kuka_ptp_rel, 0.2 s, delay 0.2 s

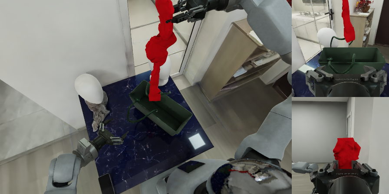R joints -109 -48 94 62 109 -25 -72, 507 -79 809, 8 99 -11, 100 -8 0, 34. L joints 149 -12 -116 -124 -70 27 44, 388 185 385, 41 -78 -48, -89 -46 -2, 102. Camera 136 164 1109, 42 -19 -89, -42 -91 0

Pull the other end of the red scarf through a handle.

R: PTP_REL {A1 -0.73, A2 -0.70, A3 -0.11, A4 -1.55, A5 -0.21, A6 0.34, A7 -0.86}
R: GRIP(0.0)
L: PTP_REL {A1 0.13, A2 1.19, A3 0.18, A4 0.00, A5 -0.07, A6 -0.24, A7 -1.02}
